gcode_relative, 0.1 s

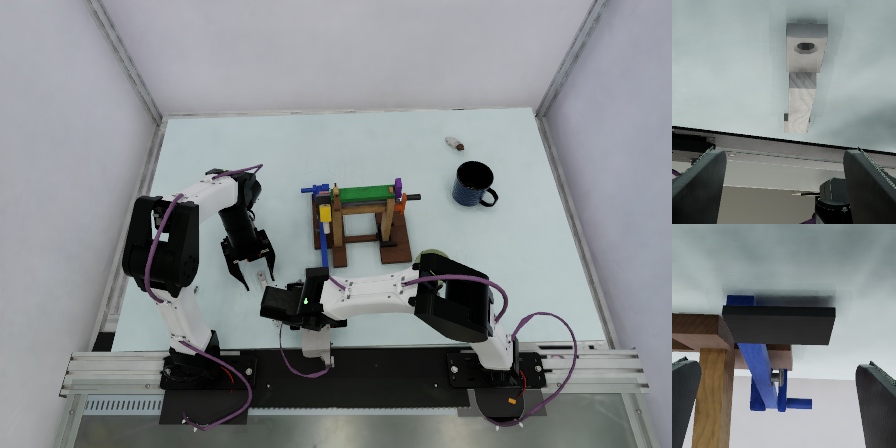R 184 74 44, 46 2 -89, -6 100 -1, 71. L 200 211 47, -36 -12 -93, 40 -92 -3, 54. Camera -185 7 961, 50 2 -87, 0 -100 -3

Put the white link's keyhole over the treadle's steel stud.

T1 G91 G1 X0.0 Y0.0 Z0.0 A0.0 B0.0 C0.0 S71.5
T2 G91 G1 X-4.0 Y-1.1 Z-2.4 A0.0 B0.0 C0.0 S38.4
